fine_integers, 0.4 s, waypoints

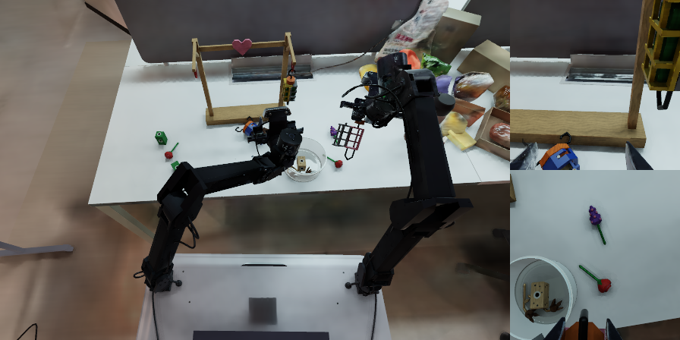R 406 -279 265, 42 4 -90, -17 -98 -12, 25. L 464 -23 195, 97 18 -16, 18 -98 1, 56. Camera -95 13 865, 48 2 -87, 1 -100 -1
40636,-27903,26530,-29716,3036,-6547,2469,46424,-2286,19541,-22980,-2208,-19607,5617

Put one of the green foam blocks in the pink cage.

41701,-15806,21079,-27479,5421,-3725,0,41944,10032,14622,-24901,-4852,-15866,5654
